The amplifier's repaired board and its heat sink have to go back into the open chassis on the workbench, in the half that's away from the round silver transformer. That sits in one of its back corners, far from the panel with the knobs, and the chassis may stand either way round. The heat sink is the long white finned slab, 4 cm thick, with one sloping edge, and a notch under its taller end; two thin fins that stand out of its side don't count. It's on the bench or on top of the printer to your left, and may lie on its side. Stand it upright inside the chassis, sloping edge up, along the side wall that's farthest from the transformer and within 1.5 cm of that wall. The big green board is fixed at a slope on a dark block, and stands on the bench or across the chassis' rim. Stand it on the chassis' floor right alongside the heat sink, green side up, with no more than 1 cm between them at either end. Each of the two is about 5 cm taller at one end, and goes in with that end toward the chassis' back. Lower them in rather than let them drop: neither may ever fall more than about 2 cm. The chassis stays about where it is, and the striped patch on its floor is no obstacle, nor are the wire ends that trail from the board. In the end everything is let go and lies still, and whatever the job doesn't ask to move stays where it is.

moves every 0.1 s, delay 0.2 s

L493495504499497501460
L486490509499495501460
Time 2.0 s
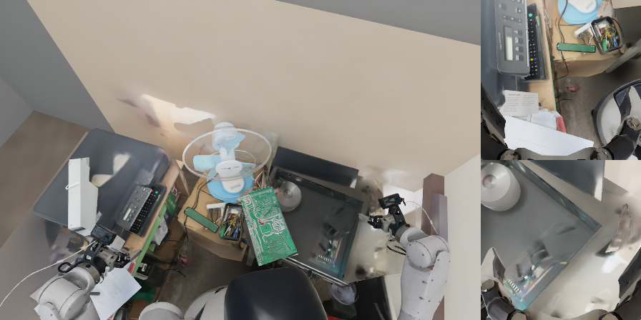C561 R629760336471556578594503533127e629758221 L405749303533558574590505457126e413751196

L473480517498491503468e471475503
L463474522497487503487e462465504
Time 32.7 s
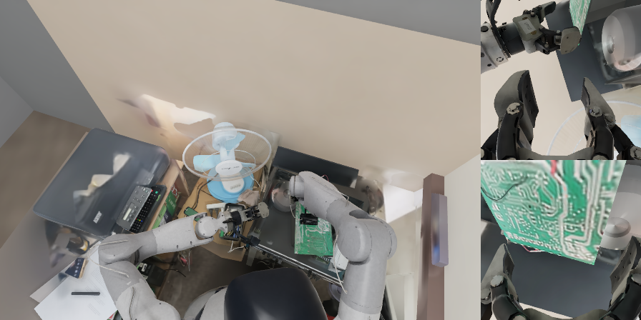C561 R575787354525596512403524508109e579677287 L531772340593514533479596519049e408729286

R502507502
R502507502
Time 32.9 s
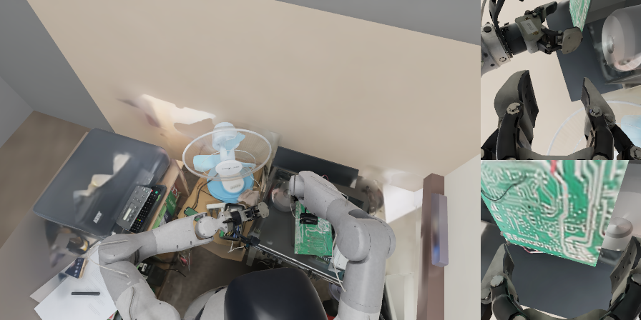C561 R575788355525596512403524509109e579678288 L531772340593514533479596519049e408729286

R503507503
R502505503
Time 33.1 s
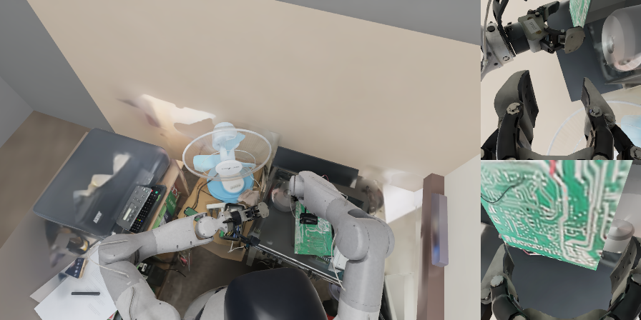C561 R576789355525596511403524509109e579679288 L531772340593514533479596519049e408729286

R503505502
R504506501
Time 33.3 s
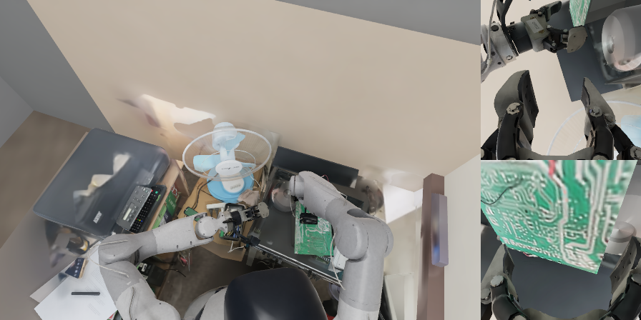C561 R576790356525596511403524509109e579680289 L531772340593514533479596519049e408729286

R504507501
R504507501
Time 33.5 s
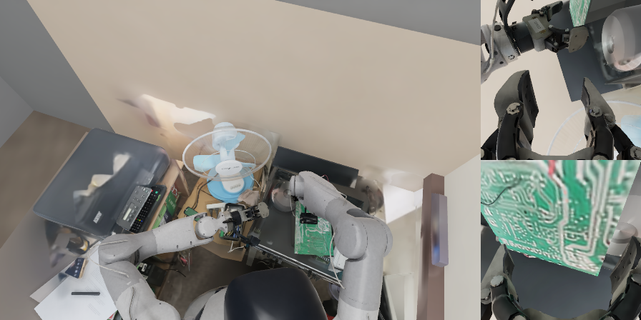C561 R576791356525596512403524509109e579681289 L531772340593514533479596519049e408729286

R503505501
R505503500
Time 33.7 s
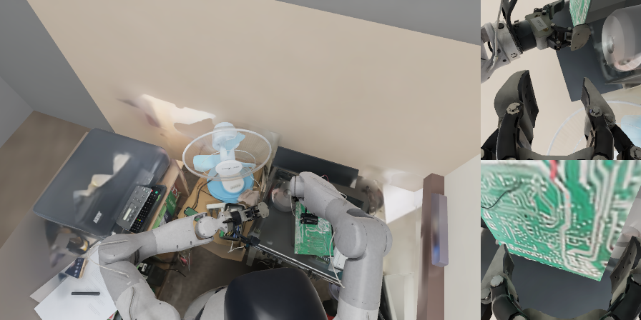C561 R577793356525596511403524509109e579682289 L531772340593514533479596519049e408729286

R507503500
R507503500
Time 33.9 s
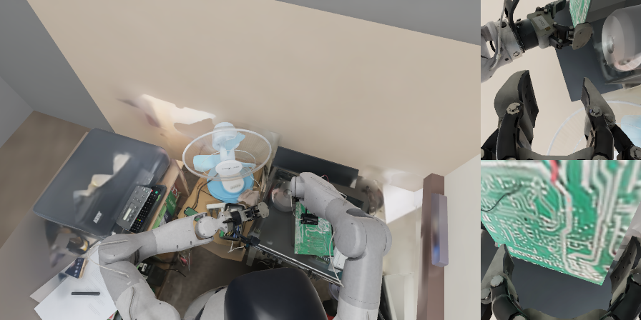C561 R578794356525596511403524509109e580682290 L531772340593514533479596519049e408729286

R507502499500502500500
R508501499500504500500
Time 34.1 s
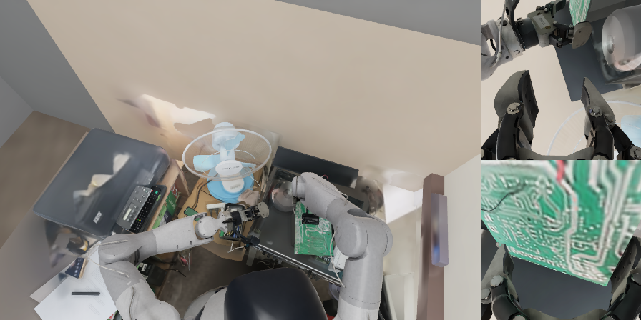C561 R579794356525596512403524509109e580682290 L531772340593514533479596519049e408729286

R510501499500505500500
R509501499500503500500
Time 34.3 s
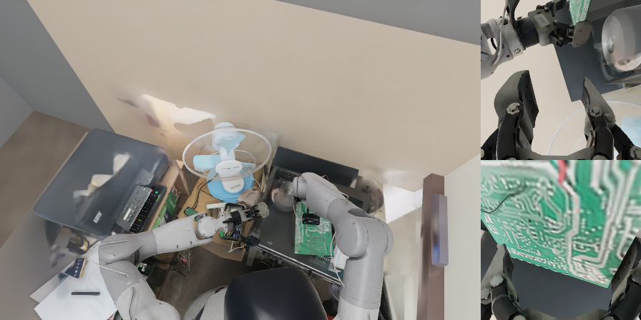C561 R579794356525596511403524510110e581683290 L531772340593514533479596519049e408729286

R509501499500503500500
R509500498500504500500
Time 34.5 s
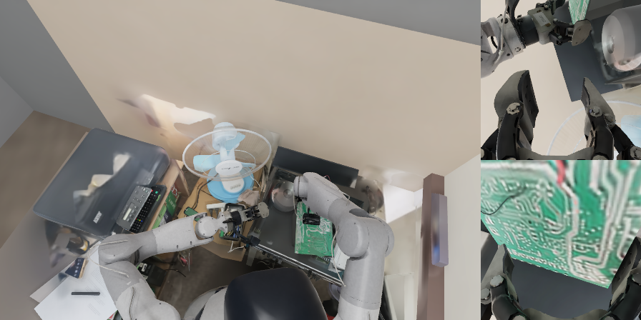C561 R581794356525596511404523513110e581683290 L531772340593514533479596519049e408729286

R510500498500505499500
R508500499500504499500
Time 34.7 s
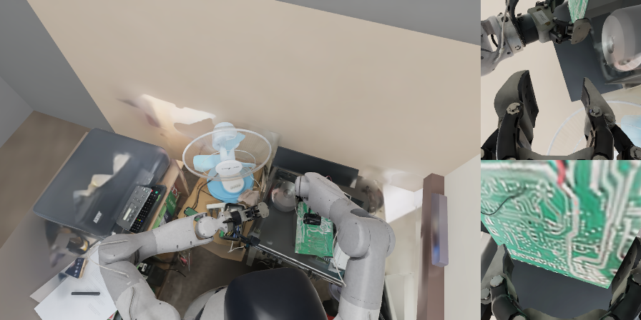C561 R582794356525596510404523514110e582683290 L531772340593514533479596519049e408729286

R508500499500503500500
R509500498500504500500
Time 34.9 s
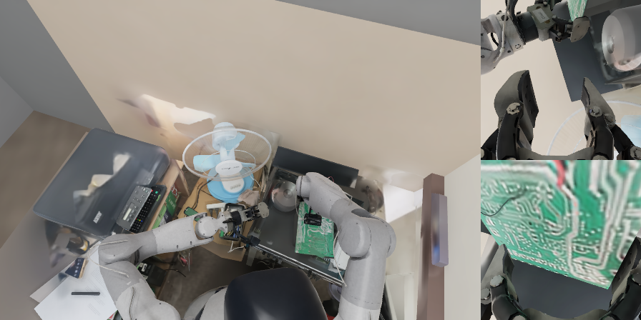C561 R583794355526596510404524517110e582683290 L531772340593514533479596519049e408729286

R510500498500504500500
R508500499500503500500
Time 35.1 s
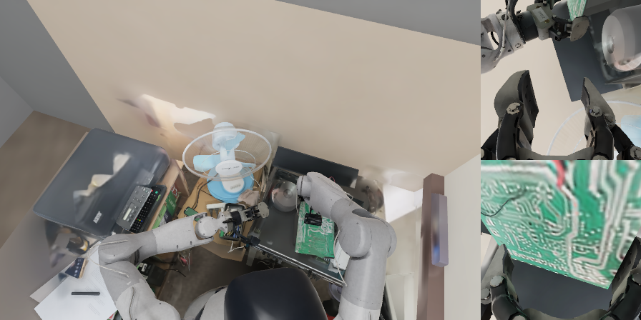C561 R585794355526596509405524519110e583683290 L531772340593514533479596519049e408729286

R508500499500503500500
R509499499500504500500
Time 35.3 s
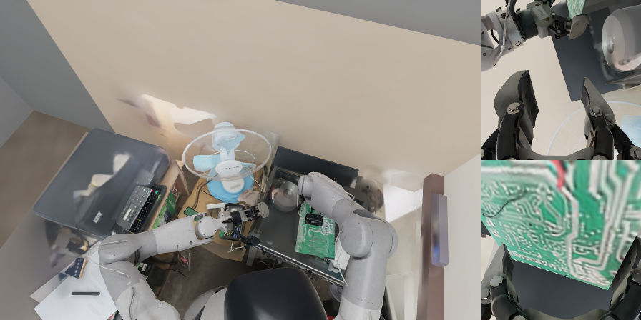C561 R586795355526596508405524521110e584683289 L531772340593514533479596519049e408729286

R510499498500505500500
R508500498500504500500
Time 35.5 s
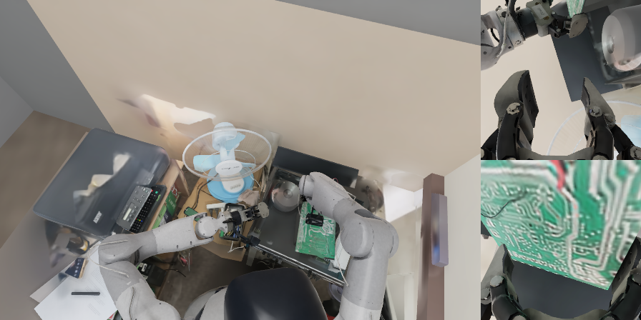C561 R587795354526596508406523523110e584683289 L531772340593514533479596519049e408729286

R508500499500503499500
R509499498500504499500
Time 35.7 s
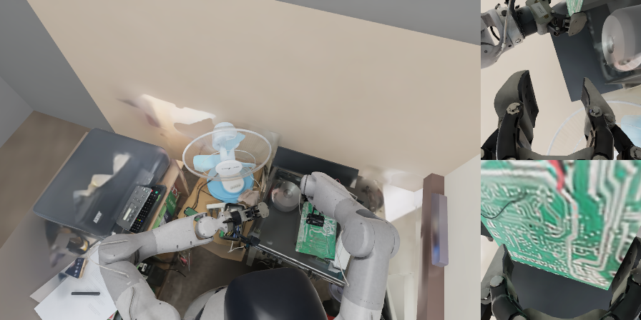C561 R588795354526596507406523526110e585683289 L531772340593514533479596519049e408729286

R509500498500504500500
R508500498500503500500
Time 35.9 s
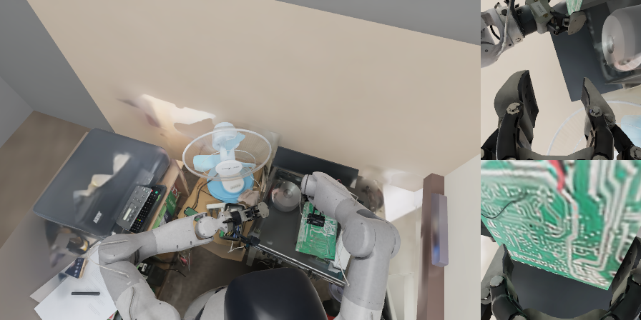C561 R589794354527596507407524528110e585683289 L531772340593514533479596519049e408729286

R508500498500504500500
R509499498500504500500
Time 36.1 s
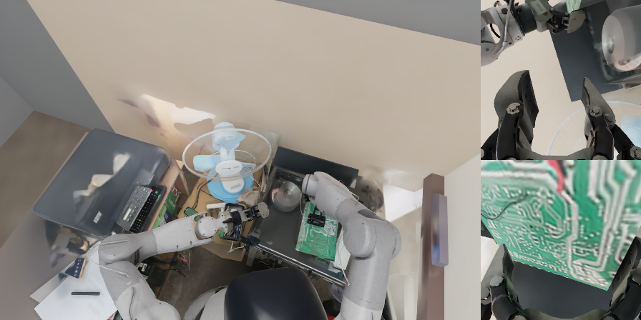C561 R591795353527596506407524530110e586683289 L531772340593514533479596519049e408729286

R510499498500504500500
R508499498501504500500
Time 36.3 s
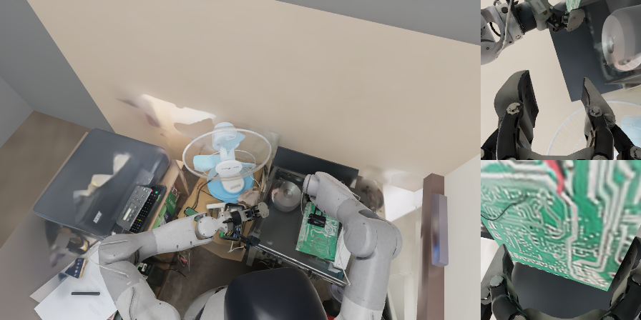C561 R592795353527596505408524532110e587683289 L531772340593514533479596519049e408729286

R508499498501504500500
R508499497500504500500
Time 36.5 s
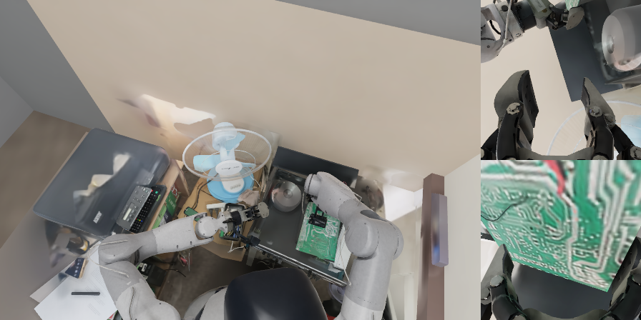C561 R593795352527596505409524534110e587683289 L531772340593514533479596519049e408729286

R508499497500504500500
R507499498500503499500
